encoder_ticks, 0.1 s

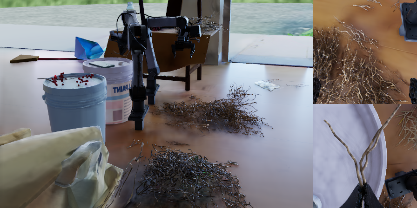R joints 111 84 100 -86 -14 -50, -145 35 376, -34 22 -91, 31 94 11, 5. L joints -5 78 80 -86 47 81, 213 82 354, 0 -73 -68, -100 -1 1, 93. Camera 388 -2210 820, -14 94 -32, 99 14 -1
3309,3006,3189,1068,1891,1477,5,1992,2933,2963,1066,2585,2965,93

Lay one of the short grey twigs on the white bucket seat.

3347,3055,3224,1000,1914,1448,0,1992,2932,2963,1066,2585,2965,94
